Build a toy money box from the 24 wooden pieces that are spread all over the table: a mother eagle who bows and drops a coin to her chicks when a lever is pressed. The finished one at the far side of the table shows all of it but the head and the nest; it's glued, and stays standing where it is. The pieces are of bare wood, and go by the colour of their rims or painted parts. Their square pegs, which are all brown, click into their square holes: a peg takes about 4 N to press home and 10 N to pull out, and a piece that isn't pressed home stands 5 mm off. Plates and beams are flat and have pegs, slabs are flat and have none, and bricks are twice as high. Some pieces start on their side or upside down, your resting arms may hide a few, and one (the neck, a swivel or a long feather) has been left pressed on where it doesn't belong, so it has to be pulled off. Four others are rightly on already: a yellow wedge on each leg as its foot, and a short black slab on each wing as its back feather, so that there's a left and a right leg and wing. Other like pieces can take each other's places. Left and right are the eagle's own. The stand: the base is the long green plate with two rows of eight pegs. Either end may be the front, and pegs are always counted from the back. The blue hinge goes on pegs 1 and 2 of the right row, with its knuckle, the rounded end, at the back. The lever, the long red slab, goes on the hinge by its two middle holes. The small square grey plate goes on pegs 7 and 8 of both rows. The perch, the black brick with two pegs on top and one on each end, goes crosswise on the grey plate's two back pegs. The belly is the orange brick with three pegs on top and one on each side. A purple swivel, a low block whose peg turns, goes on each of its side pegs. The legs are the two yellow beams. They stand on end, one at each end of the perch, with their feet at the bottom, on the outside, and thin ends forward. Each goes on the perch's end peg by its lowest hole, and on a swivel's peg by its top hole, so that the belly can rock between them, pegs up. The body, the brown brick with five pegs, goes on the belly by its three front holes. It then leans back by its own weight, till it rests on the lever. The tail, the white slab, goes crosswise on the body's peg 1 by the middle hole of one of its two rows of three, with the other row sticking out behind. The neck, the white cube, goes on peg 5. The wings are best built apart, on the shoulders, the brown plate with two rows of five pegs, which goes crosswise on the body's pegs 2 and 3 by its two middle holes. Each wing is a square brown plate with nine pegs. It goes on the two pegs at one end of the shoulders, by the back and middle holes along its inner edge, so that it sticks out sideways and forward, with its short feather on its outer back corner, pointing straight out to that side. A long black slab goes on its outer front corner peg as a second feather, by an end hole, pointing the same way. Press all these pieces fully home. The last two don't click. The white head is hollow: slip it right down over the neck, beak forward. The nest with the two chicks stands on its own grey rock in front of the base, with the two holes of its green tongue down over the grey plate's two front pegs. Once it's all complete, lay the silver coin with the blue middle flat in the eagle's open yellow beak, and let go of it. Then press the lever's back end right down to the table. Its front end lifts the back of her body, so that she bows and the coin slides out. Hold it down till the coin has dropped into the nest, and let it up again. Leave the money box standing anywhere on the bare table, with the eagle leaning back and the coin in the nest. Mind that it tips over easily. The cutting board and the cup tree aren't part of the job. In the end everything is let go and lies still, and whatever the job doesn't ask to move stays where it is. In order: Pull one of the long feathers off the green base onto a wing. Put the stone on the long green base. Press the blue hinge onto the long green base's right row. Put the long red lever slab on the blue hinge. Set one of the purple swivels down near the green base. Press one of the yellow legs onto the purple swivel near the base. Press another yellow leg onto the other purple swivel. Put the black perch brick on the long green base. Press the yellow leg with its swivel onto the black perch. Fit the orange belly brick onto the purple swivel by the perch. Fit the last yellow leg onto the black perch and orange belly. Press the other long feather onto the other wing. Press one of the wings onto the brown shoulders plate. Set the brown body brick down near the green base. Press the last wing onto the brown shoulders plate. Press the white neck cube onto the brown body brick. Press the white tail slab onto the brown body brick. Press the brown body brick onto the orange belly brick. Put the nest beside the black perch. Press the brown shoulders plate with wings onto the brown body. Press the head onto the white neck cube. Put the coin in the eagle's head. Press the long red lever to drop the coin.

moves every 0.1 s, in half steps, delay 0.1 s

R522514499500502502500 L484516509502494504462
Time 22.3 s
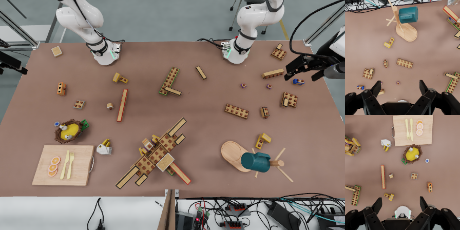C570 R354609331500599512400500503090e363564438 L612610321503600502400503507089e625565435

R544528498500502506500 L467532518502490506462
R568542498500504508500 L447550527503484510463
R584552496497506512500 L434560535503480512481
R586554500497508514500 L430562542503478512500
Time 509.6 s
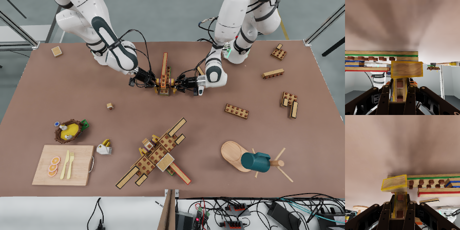C570 R475715386571570495508500600031e388571427 L496714384403525506494502400031e580586422

L492504500
L494502502
hold
hold
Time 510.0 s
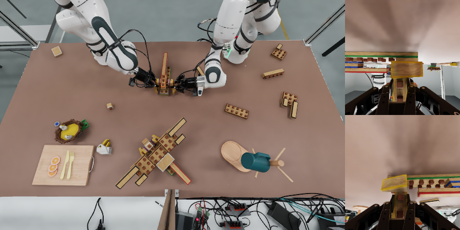C570 R475715386571570495508500600031e388571427 L495715384404525507493502400031e580587422

hold
hold
L504498500
L508498500
L506498500
L504498500
L502498500
L500498500
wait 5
L498500500
L496500502
L494500502
L494500502
L492500502
L492500502
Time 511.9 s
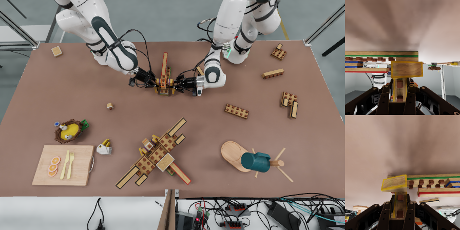C570 R475715386571570495508500600031e388571427 L495714384403525507493502400031e579587422

L490498501
L490498501
L490498501
L490498501
L490498501
L490498501
L490498501
L490498503
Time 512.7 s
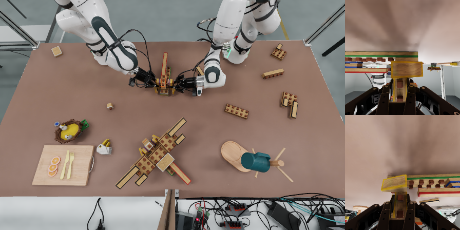C570 R475715386571570495508500600031e388571427 L494715384404526507493501400031e579587422

L490496503
L490496503
L490496503
L492498504
L492500504
L492500506
L492500508
L491498510
L491494510
L491492510
L492490508
L492490506
L492488502
L492490500
L490492497
L490494497
L490498497
L492500500
L492502502
L492502506
L492502508
L491500510
L491498514
L491494514
L491490512
L491488510
L492486506
L492486502
L492486498
L490490495
L490494493
L490498495
L490502495
L490498501
L490494505
L490494505
L490494505
L490494505
L490494505
L490494505
L490494505
L490494505
L490494505
L494496504
L496500502
L502500502
L506502500
L512502501
L518502501
L524500501
L528498501
L534496502
L532496502
L532496504
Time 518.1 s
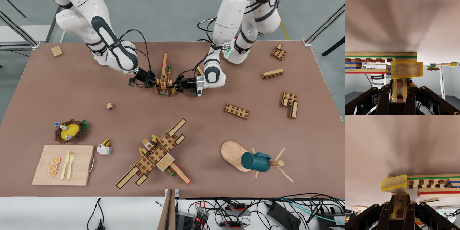C570 R475715386571570495508500600031e388571427 L495715383404526506494501400032e579587422

L528494505
L528494507
L528494507
L524494507
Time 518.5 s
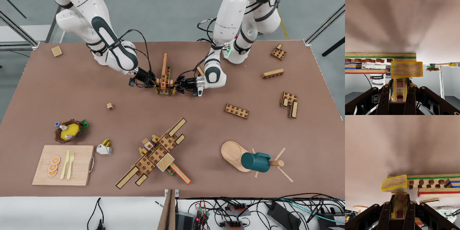C570 R475715386571570495508500600031e388571427 L495715383404526506494501400032e579587422

L518492505
L510492503
L502492502
L498492502
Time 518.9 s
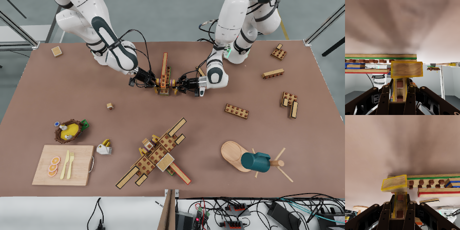C570 R475715386571570495508500600031e388571427 L499716384404526507493502400032e580587421

L498492502
L498494502
L498496502
hold
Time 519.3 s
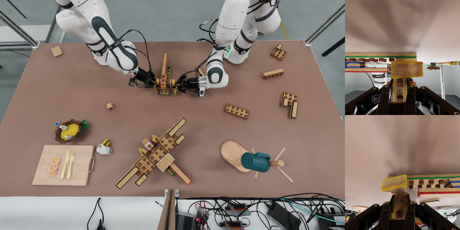C570 R475715386571570495508500600031e388571427 L499714384403525507493501400032e581587421

hold
L500504502
L500504502
L500504502
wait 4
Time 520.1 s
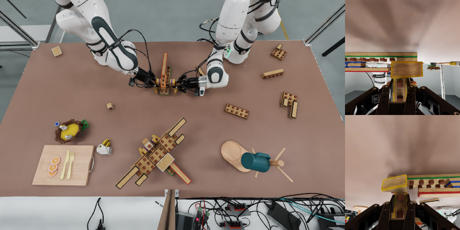C570 R475715386571570495508500600031e388571427 L499714384403525507493501400032e581586421

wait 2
L494500500
L488500499
L484500499
L482500497
L480500495
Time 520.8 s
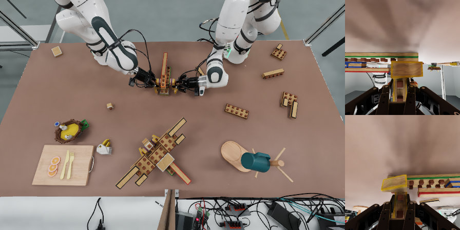C570 R475715386571570495508500600031e388571427 L498715385404525508493502400032e581586422

L480500493
L480500491
L480500491
L483502489
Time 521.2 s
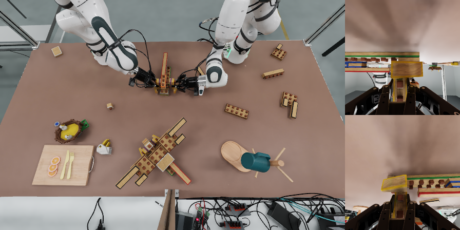C570 R475715386571570495508500600031e388571427 L497714385404525508492501400032e581586422

L485502489
L485502489
L487502489
L487502489
L486504491
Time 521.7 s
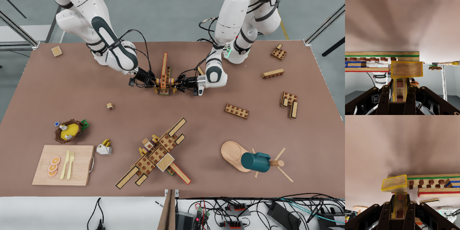C570 R475715386571570495508500600031e388571427 L497714385404525508492501400032e581586422

L490504493
L494506496
L498508496
L500508496
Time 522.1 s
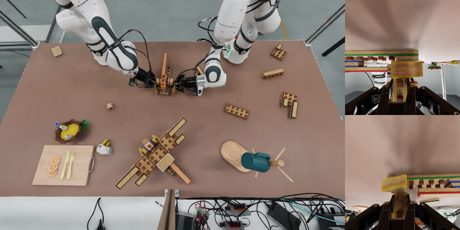C570 R475715386571570495508500600031e388571427 L495713385403525507493500400032e580586422

L500508496
L506508496
L510508495
L506506496
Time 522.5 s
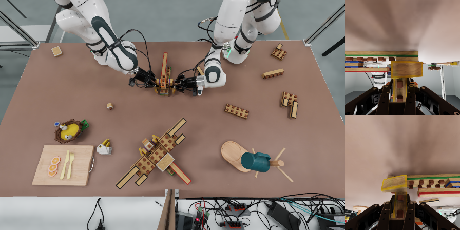C570 R475715386571570495508500600031e388571427 L495714384404526507493501400032e580587422

L502502496
L498498498
L496496498
L496496498
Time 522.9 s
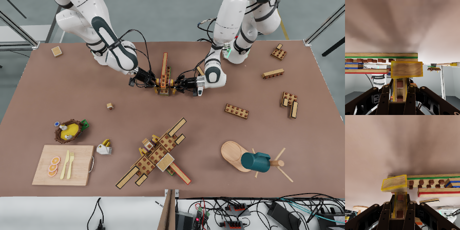C570 R475715386571570495508500600031e388571427 L496715384404526507493501400032e579587422

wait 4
L506496502
L510494503
L508494502
L504494502
L502494504
L500494504
L500494504
L500494504
L500494504
L500494504
L500494504
L502494502
L502496502
L502496500
L502496500
L502498500
L504498500
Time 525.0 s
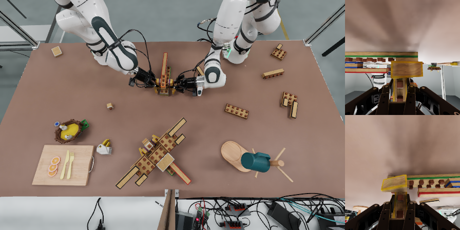C570 R475715386571570495508500600031e388571427 L495715384404525507493502400032e579587422

L504498500
L504498500
L504498500
L504498500
L504498500
L504498500
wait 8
L498498502
hold
L496500502
L494500502
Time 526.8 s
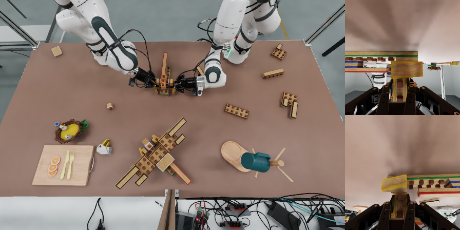C570 R475715386571570495508500600031e388571427 L495714384403525507493501400032e580587422

L492500502
L488500501
L486500503
L484502503
L484502503
L486504503
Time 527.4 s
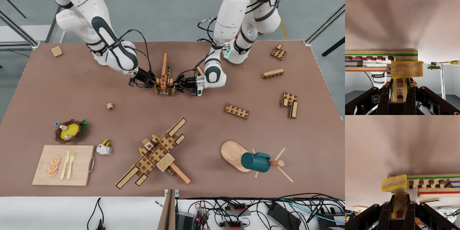C570 R475715386571570495508500600031e388571427 L495714384403525507493501400032e580587422

L486506503
L486506503
L486506501
L488506501
L488506501
L488504501
L488502499
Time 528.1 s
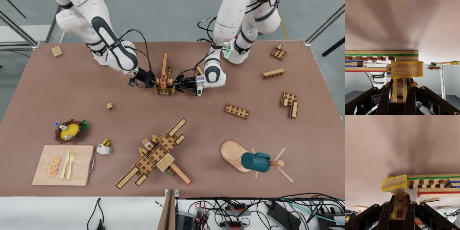C570 R475715386571570495508500600031e388571427 L494714384403525507493501400032e580587423

L488500499
L488500499
L490500499
L490502499
L492506500
L492504502
L492504504
L492502506
L492500506
L492498504
L492496504
L492494502
L492494498
L490496495
L490496493
L490500493
L490502493
L492504496
L492508498
L492508502
L492508504
L492506506
L491502510
L491500510
L492496508
L492492506
L492490502
L492490498
L492492494
L490496491
L491498489
L490504491
L492508494
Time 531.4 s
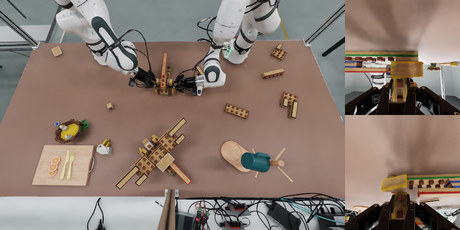C570 R474715386571570495508500600031e388571427 L494714384404526506494502400032e580587423

L494504500
L498500504
hold
hold
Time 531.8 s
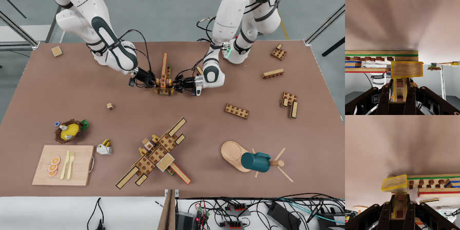C570 R474715386571570495508500600031e388571427 L493714384404526507493501400032e579587423

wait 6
L498500502
L496502502
R506498500498500500490 L490500501500500504490
R510496501 L486500503
R514496501 L482498503
R518494501498500498490 L478496505
R522492501 L474494505500504504490
R528490499 L470494506
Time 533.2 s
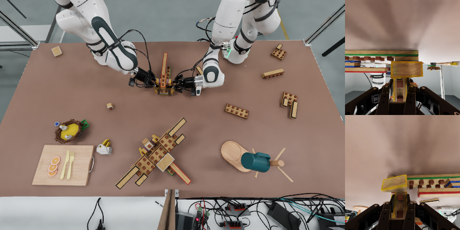C570 R474715386571570495508500600031e388571427 L492714384403525506494502400032e579587423

R532490500 L466492506
R536488500498498496490 L462490508500504504490
R540486500 L464490506
R544484498498498494490 L466492504
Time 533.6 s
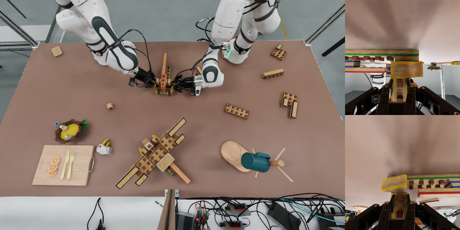C570 R475715386571571495508500600031e388571427 L492714384403525506494502400032e579587423

R544484498498500494490 L466492504
R544484498498500494490 L466492504
R544484498498500494490 L466492504
R544484498498500494490 L466492504
R544484498498500494490 L466492504
R544484498498500494490 L466492504
R544484498498500494490 L466492504
R544484498498500494490 L466492504
R532490498498500496490 L478494503
R518494499500500498490 L488498503500502502490
R510498499 L496500502
R502500498 L504502500500500500490
R502500498500500500514 L504502500500500500522
R502500498500500500512 L504502500500500500522
R502500498500500500512 L504502500500500500522
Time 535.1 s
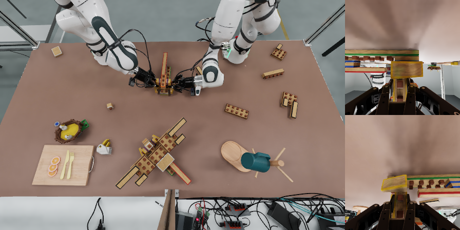C570 R474715386571571495508500600031e388571427 L492714384403525506494502400031e579587423

R502500498500500500507 L506504498500500500515
L510506493
R500500496 L513508489
R500500496 L513508489
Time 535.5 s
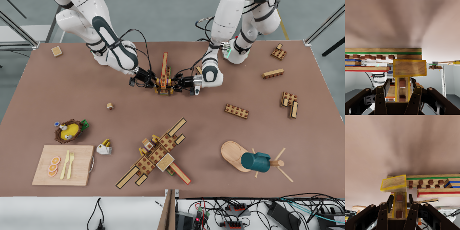C570 R475715386571571495507500600043e388571427 L491713386403524507493502400053e578587423

L513508491
L510506493
L506504496
hold
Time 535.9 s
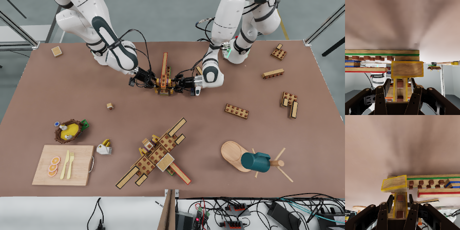C570 R475715386571571495507500600043e388571427 L492714384403524506494502400053e578588423

hold
R498498500 L506498504
R496494500 L510496503
R486486499 L522492503
R478476501 L530488502
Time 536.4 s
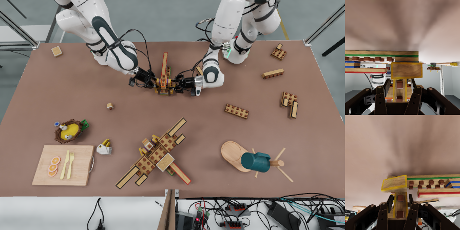C570 R474715386571571495507500600043e388571428 L493715384403525506494502400053e578588422

R468466502 L542482500
R462458504 L546478502
R458454508 L544474504
R457454510 L540470508
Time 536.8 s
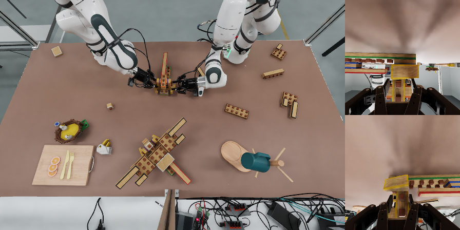C570 R473713385570571496506500600043e387570429 L497716383403525505496503400053e579587422

R459458510 L534468510
R461464510 L527470511
R464468508 L525470511
R466472506 L525472511
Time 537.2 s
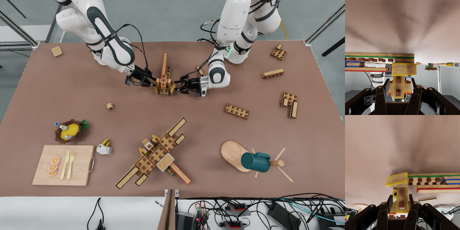C570 R470709386570571495506500600043e384567435 L502715382403525505496503400053e581586421

R466472506 L526472509
R470476504 L522474509
R474478505 L516476509
R480482505 L509478511
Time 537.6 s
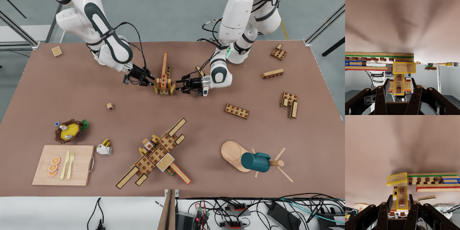C570 R468707386570571495506500600043e383566437 L504714382403525505496503400053e583585421

R482484505 L507478510
R482486505 L505478510
R484488505 L505478510
R484488503 L506480508
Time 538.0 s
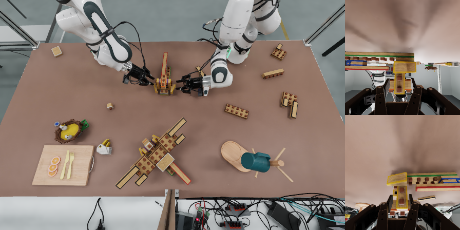C570 R467707386570571495507500600043e382566439 L505713383403525506495503400053e583585421

R490490503 L506486504
R496492504 L504492502
R500496504
L500504500
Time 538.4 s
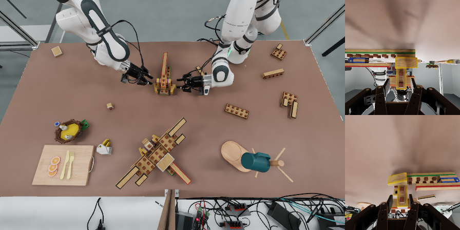C570 R465705386571570495508500600043e380565441 L505710384403524506494502400053e585583422

R504504500 L498506500
R502504498 L498506500
R502504496 L498506500
R502504496 L498506500
R502504496 L498506500
R504504498 L498506500
R504504498 L498506500
R504504498 L498506500
R504504498 L498506500
R504504498 L498506500
R504504498 L498506500
R504504498 L498506500
R504504498 L498506498
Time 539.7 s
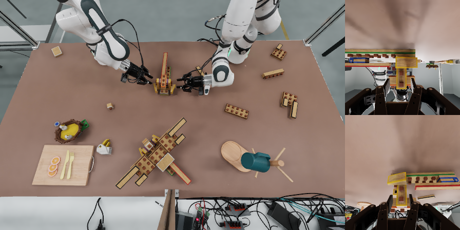C570 R465705387571570495508500600043e380565442 L506710384403524506494502400053e585583422

R504504498 L496504498
R504504498 L496502498
R504504498 L496500498
R502504498 L496500498
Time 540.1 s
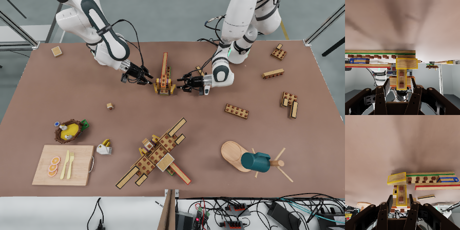C570 R465705387571570495508500600043e380565442 L506711384403525506494502400053e585583422

L496500498
L496500498
hold
hold
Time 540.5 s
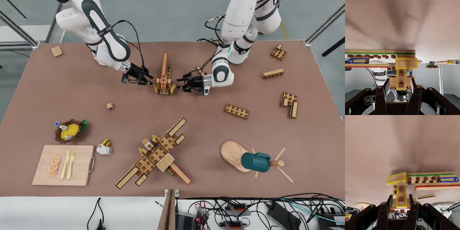C570 R465705387571570495508499600043e381565441 L506711384403524506494502400053e585583422

hold
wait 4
R482480493494494504500 L509490522504506496506
R466462490489490509500 L520480543508512492506
R451450481483484513500 L524474571515520489506
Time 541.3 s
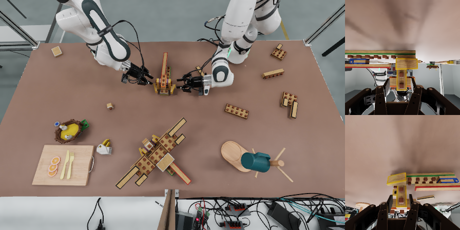C570 R465706386570571496505501600043e380565441 L506712385404525508492502400056e585583422

R441438479481482517500 L529466590521522485500
R437436485479482517500 L531458594523522485500
R428442490481482517500 L537458600523522483500
R422448494481480519500 L541458604523524483500
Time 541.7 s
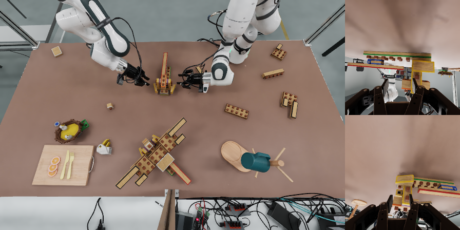C570 R459700381564577497493510599043e377564446 L507711395408531522480510403059e587580424

R424456494483480517500 L541462600521522483500
R424456494483478517500 L545466600521524479500
R424458494485476517500 L549468601521524477500
R428460498487478517500 L547468593519522479500
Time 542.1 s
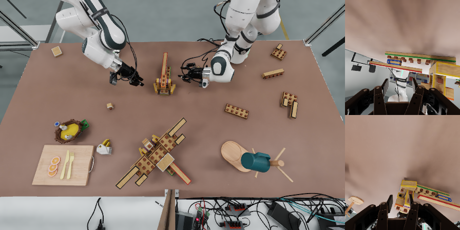C570 R450695377556582496478519596043e374563454 L511709409415537538468521408059e592576429

R426458498487478517500 L551468591517522477500
R424458498487476519500 L557470593515524475500
R432460500489478517500 L556472585513522477500
R428458498489476517500 L560470583511524475500
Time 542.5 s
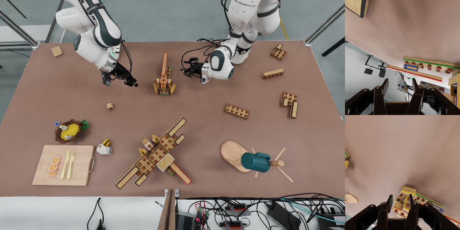C570 R441691372549587496463524590043e371562459 L517708421426543552458531415059e596572432

R424458496489474519500 L568472586511526473500
R434462499491476518500 L560474573509520474500
R432458492489474517500 L566474574507522472500
R431454488489468519500 L574474576506524468500
